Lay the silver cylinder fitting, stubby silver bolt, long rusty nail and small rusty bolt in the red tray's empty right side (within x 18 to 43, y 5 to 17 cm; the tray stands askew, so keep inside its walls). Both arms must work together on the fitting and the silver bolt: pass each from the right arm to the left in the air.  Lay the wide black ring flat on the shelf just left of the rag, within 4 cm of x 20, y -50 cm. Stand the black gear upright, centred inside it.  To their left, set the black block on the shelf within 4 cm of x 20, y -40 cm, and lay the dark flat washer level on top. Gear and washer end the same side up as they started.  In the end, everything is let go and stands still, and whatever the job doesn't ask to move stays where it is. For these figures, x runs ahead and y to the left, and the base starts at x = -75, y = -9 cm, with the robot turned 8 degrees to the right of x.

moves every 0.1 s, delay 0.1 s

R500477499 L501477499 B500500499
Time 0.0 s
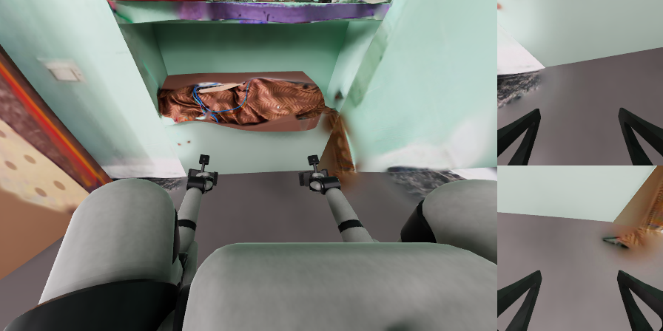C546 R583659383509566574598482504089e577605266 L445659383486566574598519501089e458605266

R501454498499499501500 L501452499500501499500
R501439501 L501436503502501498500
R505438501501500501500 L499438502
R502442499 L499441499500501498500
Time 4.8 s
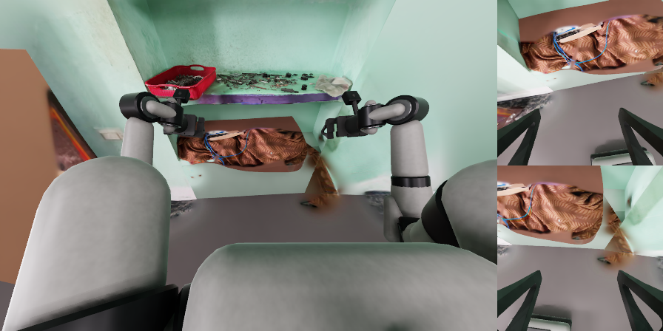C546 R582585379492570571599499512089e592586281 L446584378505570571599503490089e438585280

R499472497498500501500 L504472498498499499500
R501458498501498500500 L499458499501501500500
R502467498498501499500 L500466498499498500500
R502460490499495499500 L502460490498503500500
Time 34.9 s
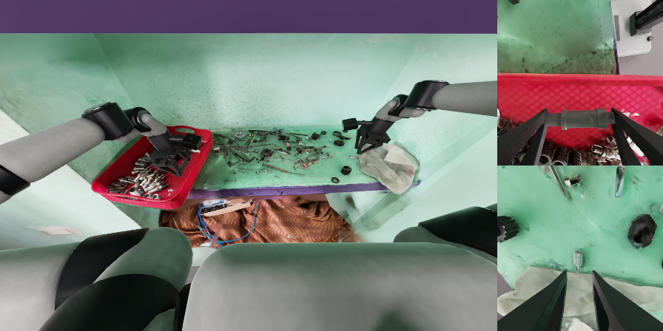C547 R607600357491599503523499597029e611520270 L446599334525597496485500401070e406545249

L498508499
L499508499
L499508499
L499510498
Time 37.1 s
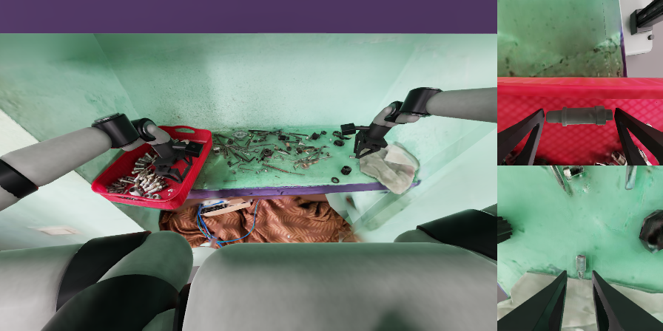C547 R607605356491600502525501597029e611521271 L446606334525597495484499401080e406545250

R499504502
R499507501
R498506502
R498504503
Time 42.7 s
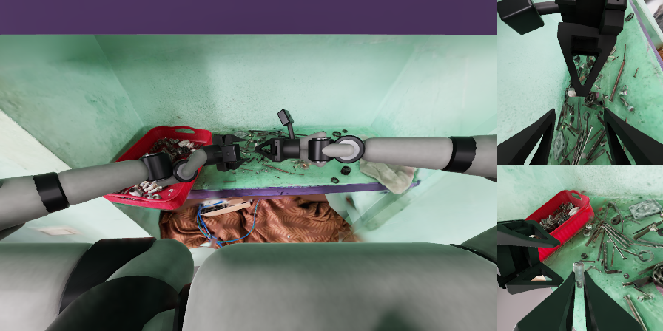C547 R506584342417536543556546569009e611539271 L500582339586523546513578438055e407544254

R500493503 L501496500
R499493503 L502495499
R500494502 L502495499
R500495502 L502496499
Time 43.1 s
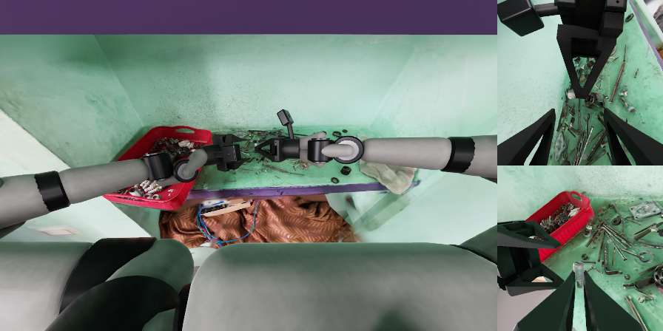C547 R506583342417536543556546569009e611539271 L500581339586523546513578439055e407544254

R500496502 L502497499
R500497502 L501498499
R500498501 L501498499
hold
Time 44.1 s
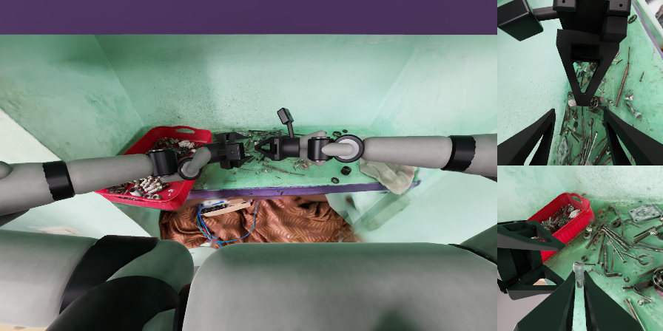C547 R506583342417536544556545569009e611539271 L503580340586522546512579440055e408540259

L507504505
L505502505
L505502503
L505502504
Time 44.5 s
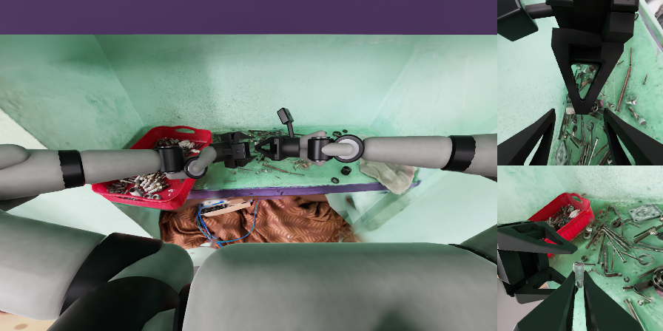C547 R506583342417536544556545569009e611539271 L506581342586522546512579440055e411537264

L505502505
L503501503500500500467
L501501501499500500467
L499500501499499500480
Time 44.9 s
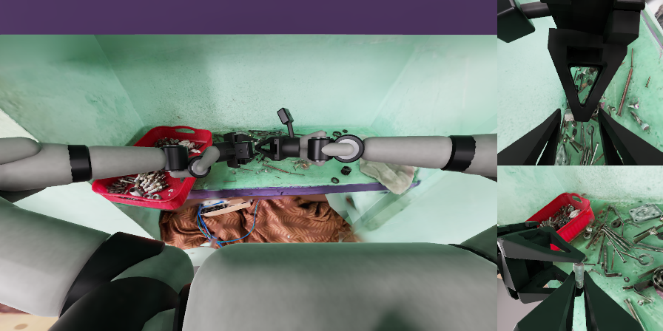C547 R506583342417536544556545569009e611539271 L508582343586522545511579440036e412536267

L499500501500499500492
L500500501499499500492
L499500501500499500492
hold
hold
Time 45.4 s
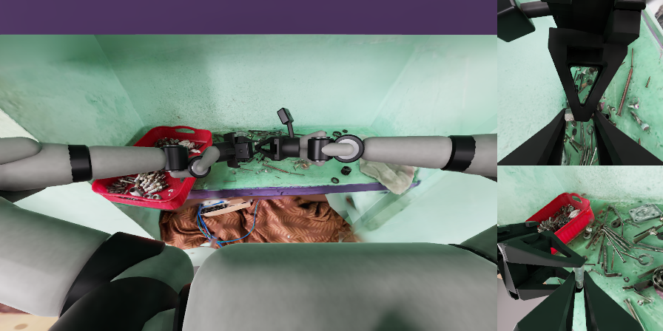C547 R506583342417536544556545569009e611539271 L508582343586522546512579440030e412536267

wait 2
R500499500500500500516
R500499500500500500516
R500499500500500500514
L501498499
L501498499
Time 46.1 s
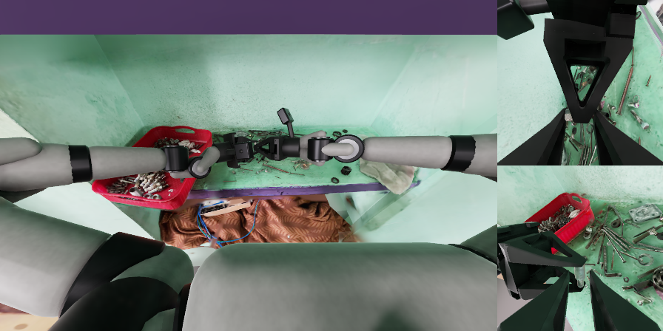C547 R506583342417536544556545569024e611539270 L508582343586522546512579440030e412536267

L501498500
hold
R515496498499499498500
R530494496499498495500
R535491497500498495500
R534498504499497492500e508482487 L486497496498500502490
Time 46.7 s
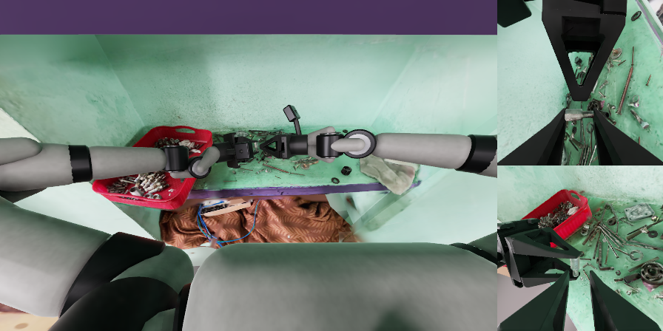C547 R513581342418539542557542571024e614538267 L508582343586522546512579440030e412536265

R532504510497494489500e502474498 L471495491495500504490
R526499513499494489500 L469494491495499503490
R527498515500495489500 L476493498495499505490
R531507513498494487500 L477499503491499509490
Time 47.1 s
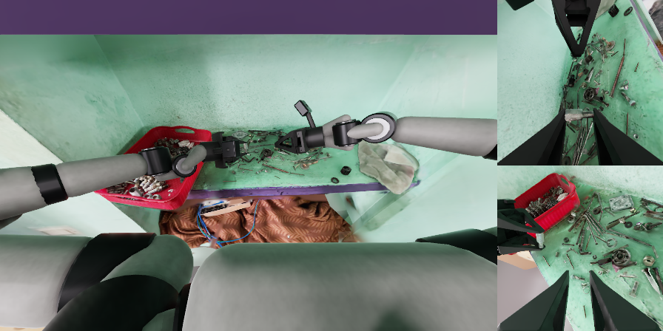C547 R525581345422551536557536574024e615532264 L498582341584529545509576435030e407542255

R528508511497495489500 L482500504492499508490
R527505512498495489506 L483500503492499507490
R530507512497493487506 L480504503490499509490
R528507512497495489500e492481509 L482500504491498507490
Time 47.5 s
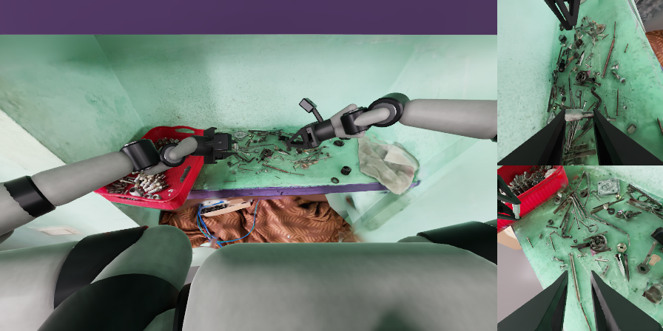C547 R536585350429564528556529578027e614527266 L490584342579545542500568426030e405547248

R527505512498495489500e491481509 L481498505492498507490
R529507512498494487500 L478501505490499509490
R528505512498495488500 L481501505492499508490
R528506511497495488500 L481500505492499509490
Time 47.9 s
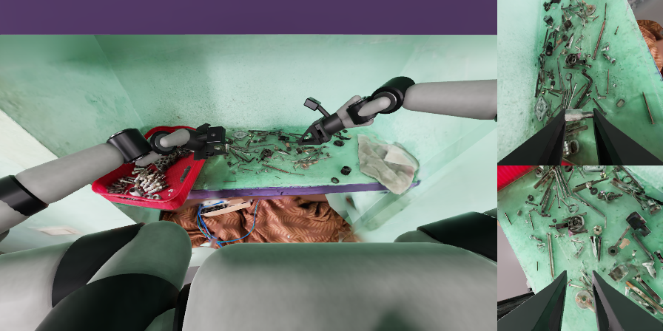C547 R547587355438576521554521582029e610521270 L482585344572559537494558419030e405548247

R531508512497494487500 L480503503490499510490
R529507511497496489500 L481501504491499508490
R527506510497496489506 L482500503491499508490
R531507512497494487506 L479502503490499510490
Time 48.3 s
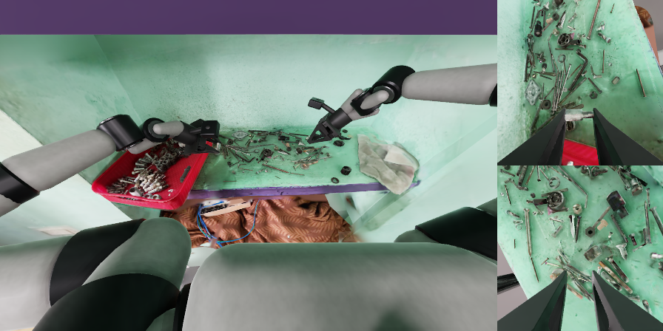C547 R558590360450585515550515585030e606517274 L475586346564571530490547412030e405545249

R529506512498495489500 L482501504491499509490
R527506511498495489500 L482502504491499509490
R530508512497494487500 L479504502489500510490e504482512
R528507511497495489500 L480505502490499509490e504486511
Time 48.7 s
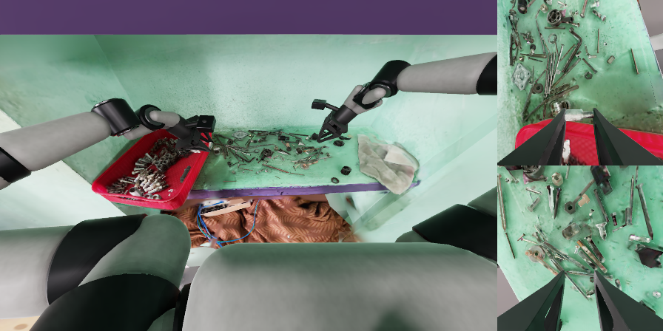C547 R570592365464593509545509589034e601514279 L467587348553581523486535408030e406538253

R527508510497495489500 L482506501490499508490
R531510511497495488500 L480510499487499509490
R529510510497496489500e494511511 L481506501489499508490
R527509509497495489505e494514511 L480504502490498509490
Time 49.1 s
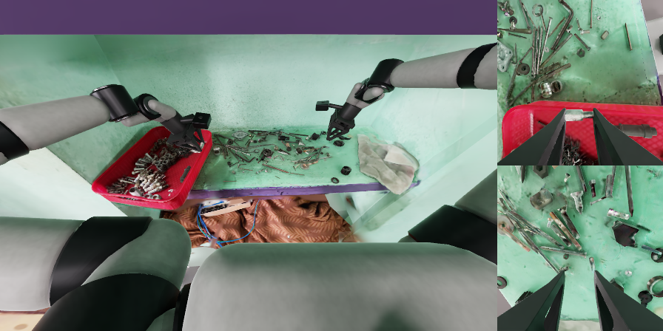C547 R582594371479598505540504592034e595514284 L459588350543589513484522404030e409531258

R530511510496494488505 L479504501489499510490
R527508510497495489500 L480503502490499509490
R528510509497496489500 L484511501491499507490
R530512510497495488500 L485521499491499507490
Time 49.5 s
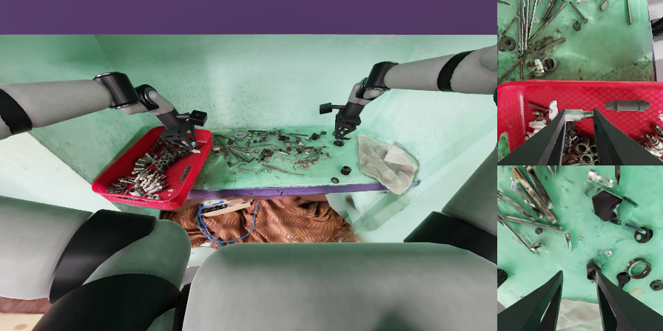C547 R593596376495600502533500595038e592519289 L451589352531595504484509402030e412524264

R528512509497496489500e494522510 L486523497491499506490
R514509502497498494500e501517504 L493529495494500503490
R502507498 L498534496497500501490
R502503497 L499531496
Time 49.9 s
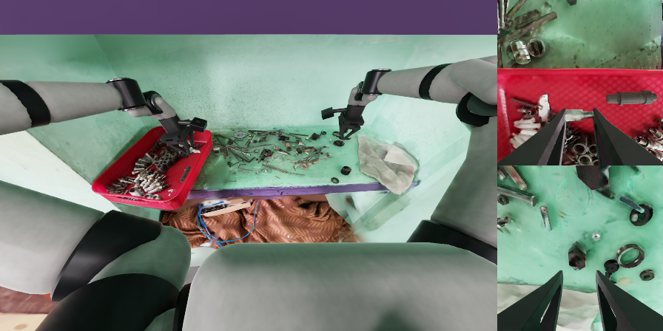C547 R601599379507600499527499596038e590525292 L448598352525597497484501401030e415523269

R503501497 L498521497
R503501498 L498511499
R503500498 L498506500
R502501498 L498504499
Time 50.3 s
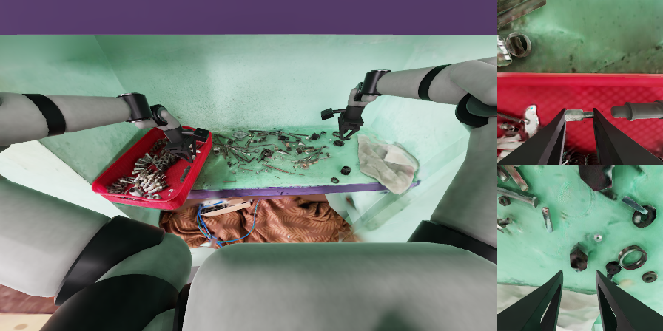C547 R601600378507600498527500596038e590525292 L448605352525597496484500401030e416525270

Re504503498 L498502499
Re504503498 L499501500500500500514
L498501500500500500511
L499501499500500500509
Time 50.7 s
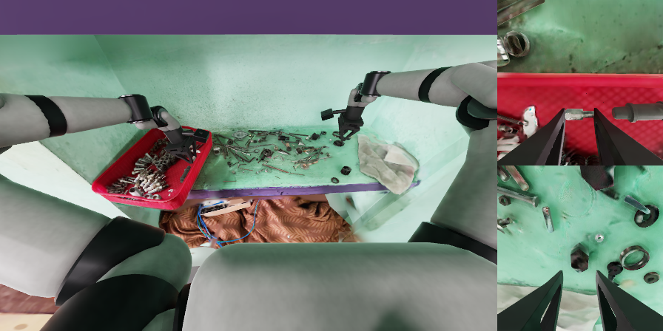C547 R601600378507600498528500596038e590526292 L448606352525597496484500401036e416526271

R499497501
R499497501
hold
L500484499
L500469500
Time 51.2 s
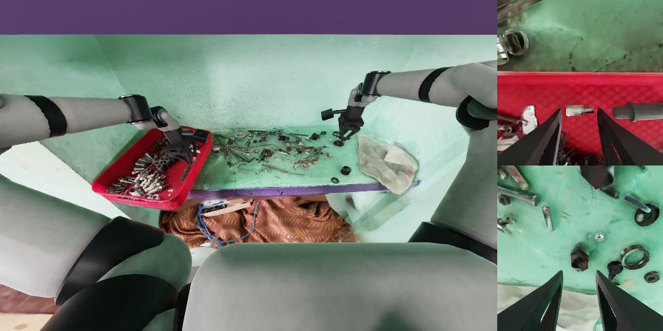C547 R601600378507600498528500596038e590526292 L447606352525597496485500401040e416525270

L500461501e500483493
L513466499500496500500
L525473494499492501500
L528479493499494501500
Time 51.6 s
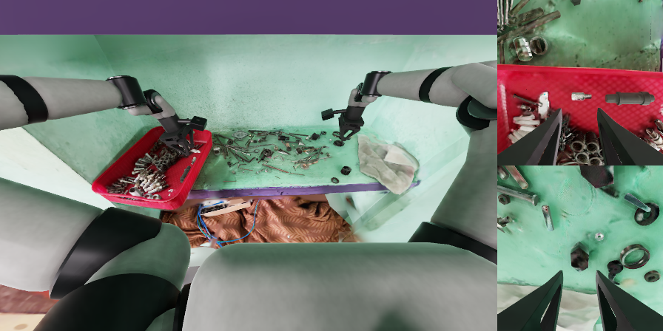C547 R601600378507600498528500596038e591526292 L449595352525597497490500401040e416520268

L530486496500493501500
L534493496501490501500
L541498492500490501500
L527498494499494501500
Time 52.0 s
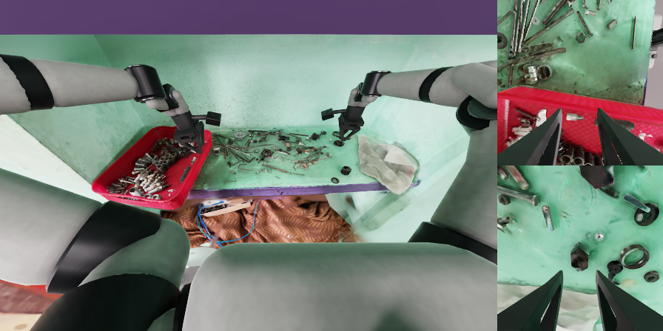C547 R601600378507600498528500596038e591526292 L461591349524597500504499400040e418515269

L525500496500494502500
L531504494499490502500
L540505490499490502500
L525505493499494501500
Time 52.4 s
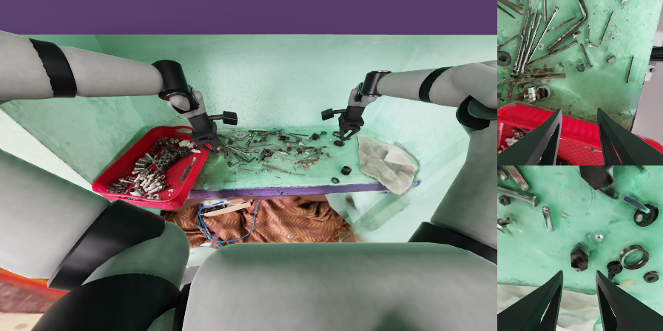C547 R601600378507600498528500596038e591526292 L473591348522597504517500401040e424512274

Re503503498 L524507492498494501493
Re503503498 L531507493499490501493
L539507492499490502495
L524505496499493501500
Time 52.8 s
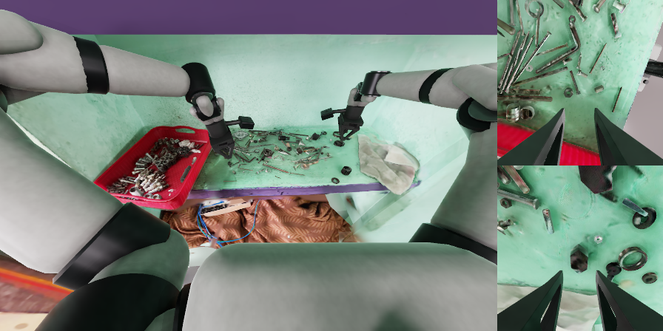C547 R600600378507600498528500596038e591527292 L485594345520598505529499404033e429511279

L524506494499493501495
L530505494500490501495
L537506492499491501500
L524506494499494501500
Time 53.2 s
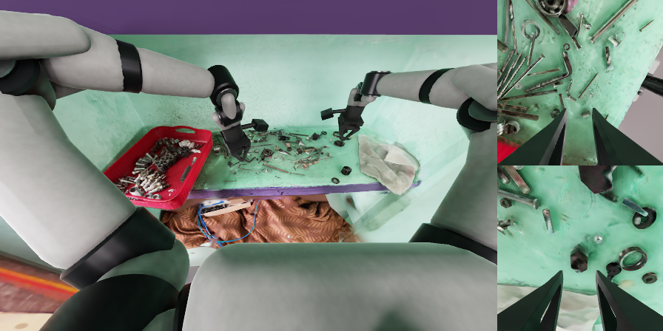C547 R601600378507600498528500596038e591527291 L496596343518598508541500409028e436513285

L520505495499495501495
L520502496499494501495e511511511
L521502496499495501500e511512511
L517504495499496500500
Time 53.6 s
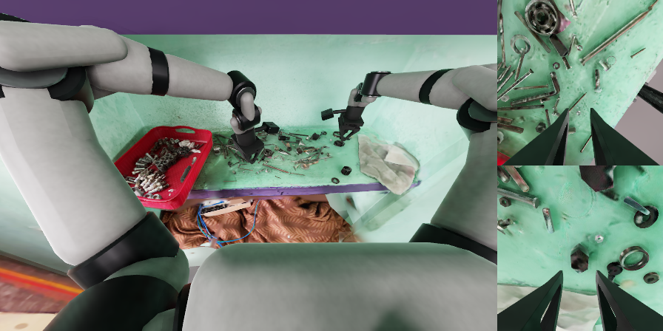C547 R601600378507600498528500596038e591527291 L504598342516598509549500413024e442515290

L512503495499497500500
L512500497500498500500
L511499499500498500500
L512499498
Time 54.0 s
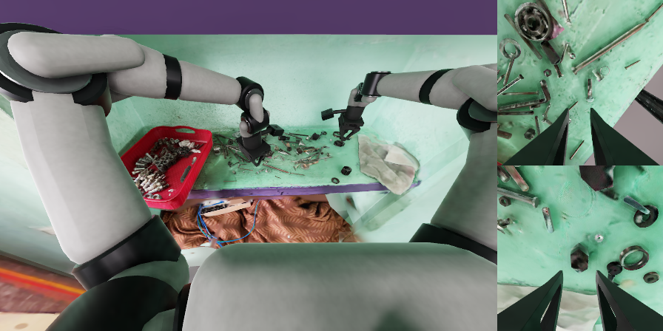C547 R601600378507600498528500596038e591527291 L507600340514599509554500416024e444519292

L512499498500498499500
L510501496e493559506
L504508494497497498500
L501506495
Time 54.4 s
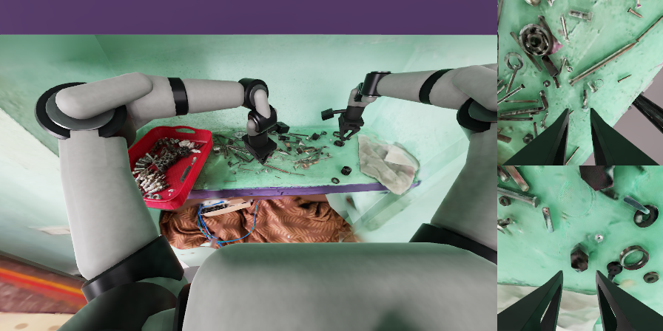C547 R601600378507600498528500596038e591527291 L511599341515598511556501417024e444531294

L504497498
L503496499
L503496498
L503496498
L502496499
L502498499
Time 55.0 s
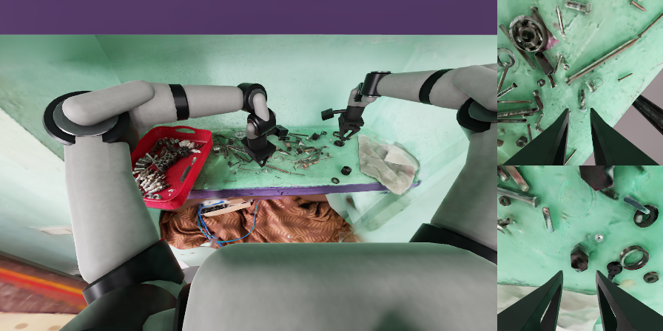C547 R601600378507600498528500596038e591527291 L511600340515598510556500417024e443534294

L501498499
L501498499
L501498499
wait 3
R500505500 L500506497500502500500
R500510500500499500500 L500512495
R499512500 L499514495499503500500e500488500
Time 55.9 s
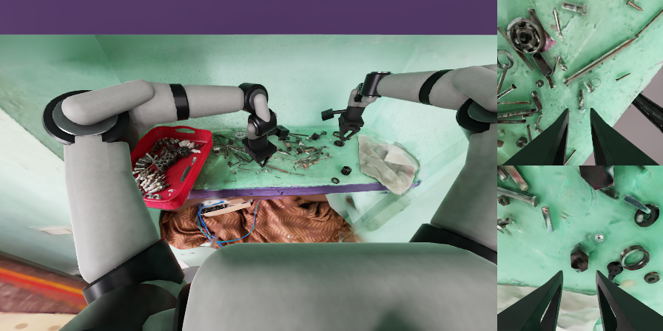C547 R601601378507600497528501596038e591528291 L512601339515598510554500416024e444533294

R498509501 L497511498e501484500
R498506502 L498505501
R498505503 L499505501
R498506502 L498510499e504487501
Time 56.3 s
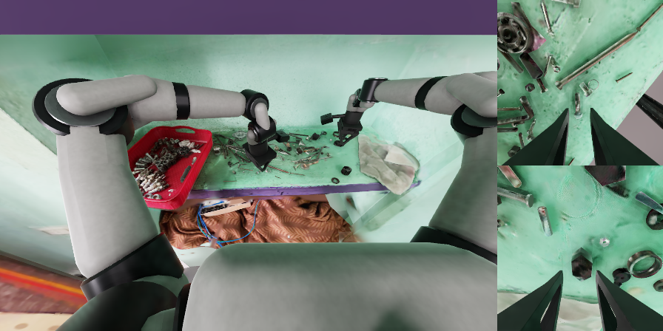C547 R602605377507600497529501596038e591530292 L512604339515598510552501415024e444529295

R497507502 L498510500e506482501
R496506502 L499506499
R496506502 L502502501
R497502502501498501477 L499504499e503492501
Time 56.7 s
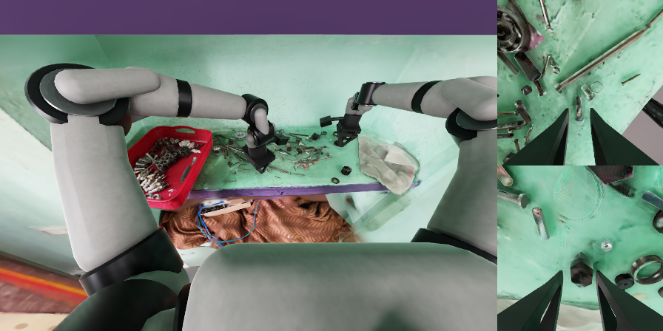C547 R602607377507600497529501596038e591531292 L512607339515598510553501415024e445526295

R497500502501498501477 L499504499e503492500
R497499503501499501487
R497499502501499500492
R498499502501499500492
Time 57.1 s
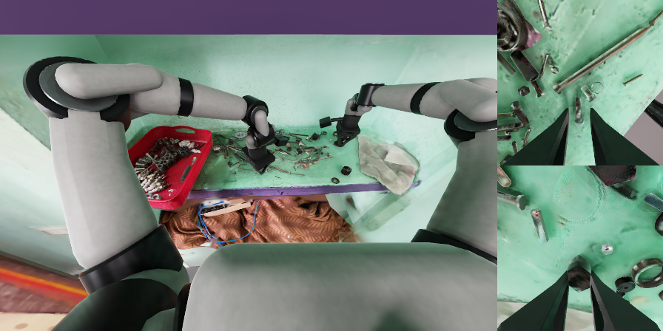C547 R602608377507600497528501596023e591532292 L511608339515598510553501415024e446524295

R498498501501499500492
R498498501 L499501499499500500476
R498499501 L499500500500500500476
L499499500500500500489
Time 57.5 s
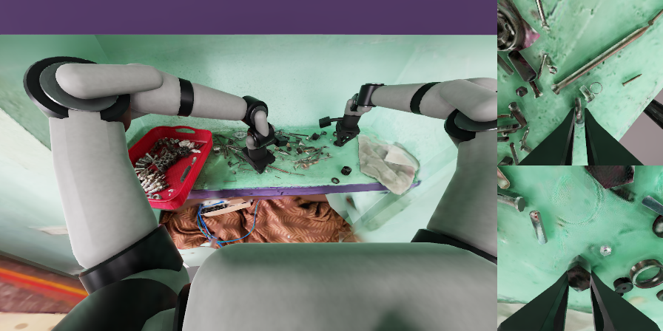C547 R601608378507600498527500596023e591531292 L511609338515598509553500415010e446524295

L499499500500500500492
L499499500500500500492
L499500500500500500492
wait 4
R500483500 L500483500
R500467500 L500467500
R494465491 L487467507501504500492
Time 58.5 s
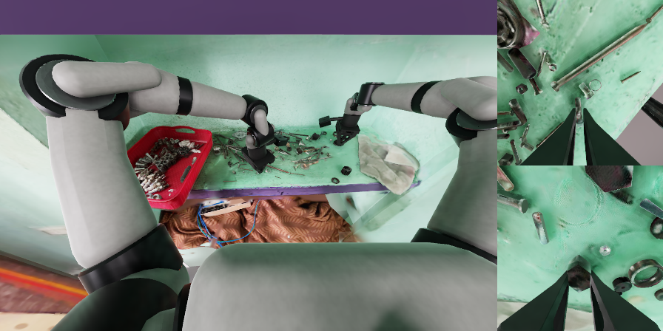C547 R601606378507600498526500596023e592530291 L511606337514599508552499415008e445523294

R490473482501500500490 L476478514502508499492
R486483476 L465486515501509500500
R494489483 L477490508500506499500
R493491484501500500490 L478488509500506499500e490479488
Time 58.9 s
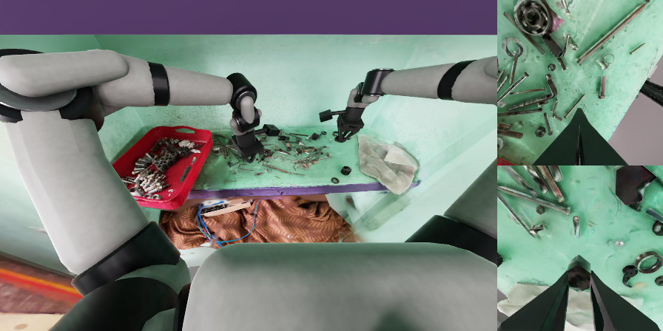C547 R595597371506600497525501597023e596521286 L501599342515599507543500410000e439521290

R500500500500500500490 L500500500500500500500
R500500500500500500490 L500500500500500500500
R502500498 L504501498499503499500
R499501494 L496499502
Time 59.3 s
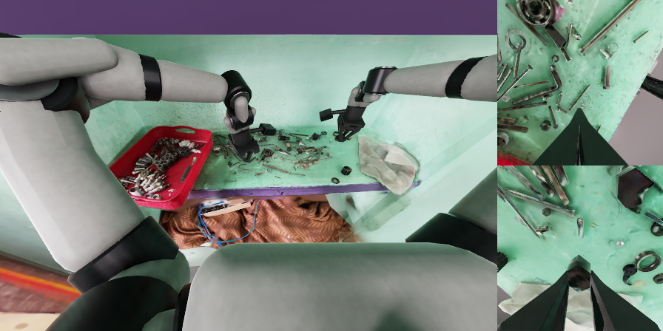C547 R594597369506600498525500597023e597519285 L499599342516599505540499408000e438518289

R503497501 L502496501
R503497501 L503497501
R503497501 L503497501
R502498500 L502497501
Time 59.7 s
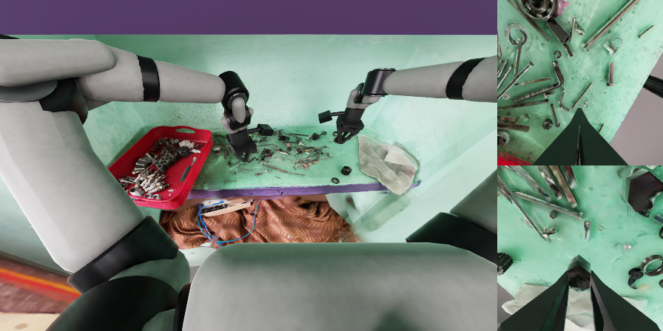C547 R594597368505600498524501597023e597519284 L498599342516599505540498408000e438518288

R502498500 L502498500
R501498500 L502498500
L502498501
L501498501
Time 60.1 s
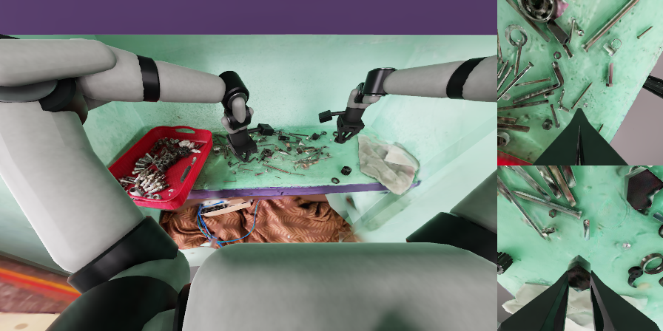C547 R594597368506600498525501597023e597519284 L498599342516599505540498408000e438518289

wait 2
L510500494501500500514
L517501490501500500512
L517503490501500501510
L507504494e508495504
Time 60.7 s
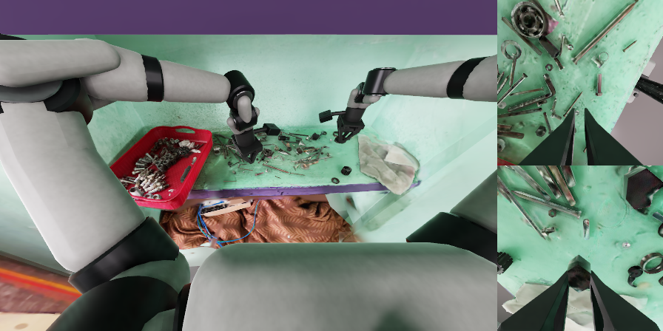C547 R594597368506600498525501597023e597519284 L503598340518598506540498408010e439518289

L506502496501499502513e508494503
L506501497502499502513
L506502496501500502508
L506501496
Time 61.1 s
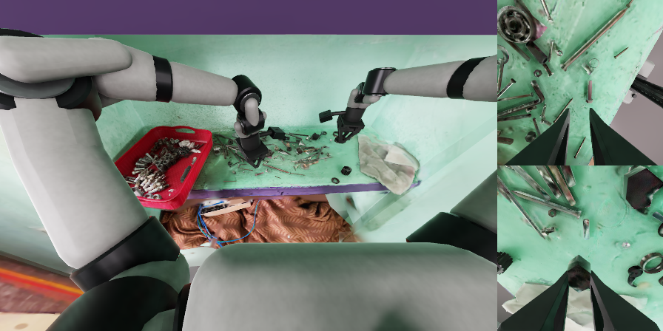C547 R594597369506600498525501597023e597519284 L507599338517598506541499409022e441518291

L505501497
L505500498
L505501498
L504501498
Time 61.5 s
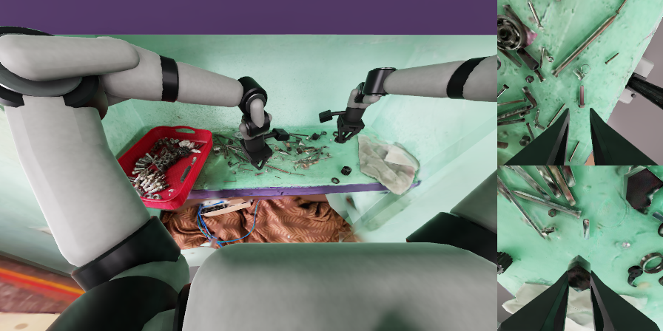C547 R594597369506600498525501597023e597519284 L509600336516599506540499408023e443518291

L502501499
hold
hold
hold
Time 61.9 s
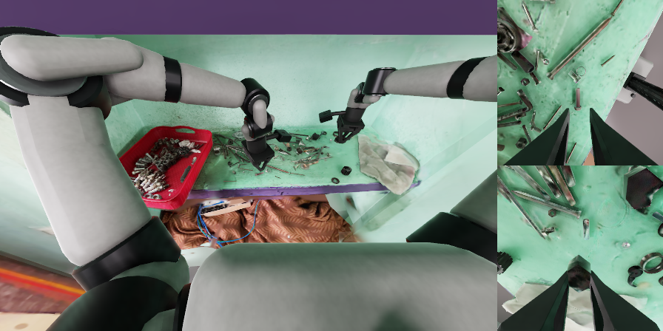C547 R594597369506600498525501597023e597519284 L510600335516599506540499408023e444518292

L500507502
L500512502502500500500
L500514502
L498510502
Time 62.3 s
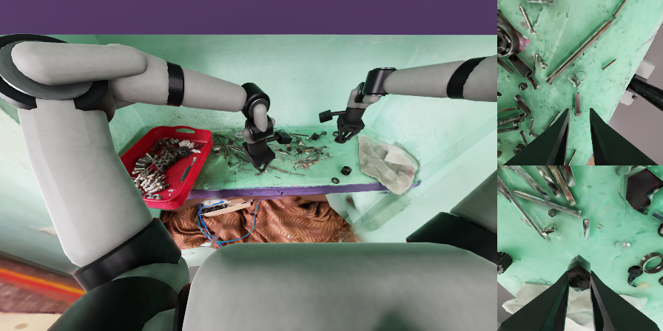C547 R594597369506600498525501597023e597519284 L511602336517598508540500408023e444519293

L497510501
L497509502
L496510502
L496509502
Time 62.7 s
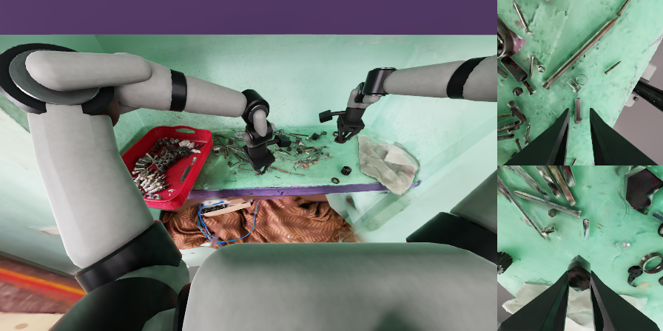C547 R594597369506600498525501597023e597519284 L512605336517598508540500408023e444521293

L496508502
L497507502
L497505501
L496503501
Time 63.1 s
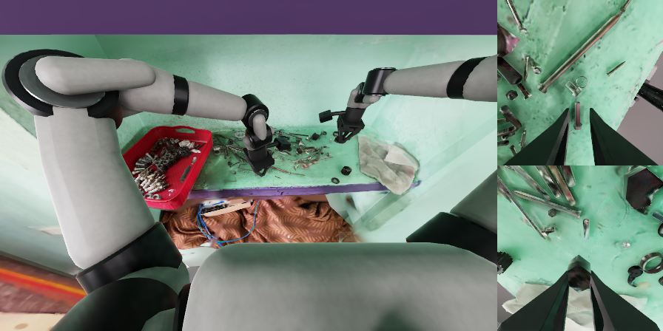C547 R594597369506600498525501597023e597519284 L512608336517598508540500408023e445522294

L496501502500500502477
L496501502500500501477e502495501
L497501501500500501489
L496501501500500501493
